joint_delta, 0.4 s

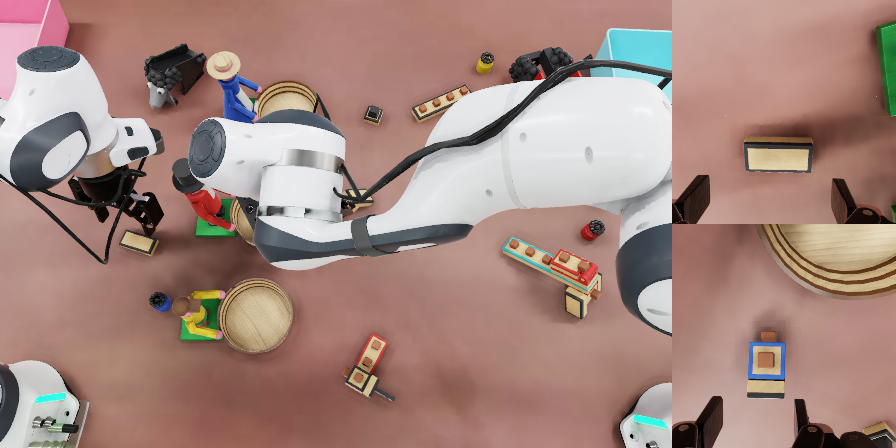R joints 49 50 23 -77 -40 100 -38, 365 20 88, 25 -42 -87, 85 52 -1, 52. L joints -15 2 -9 -155 -2 141 -5, 306 396 67, -25 7 -97, -27 -96 0, 84. Camera -4 -1 896, 36 3 -93, 3 -100 -2

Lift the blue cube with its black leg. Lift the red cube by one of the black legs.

R491526489485483536505499 L497587503496514587488500
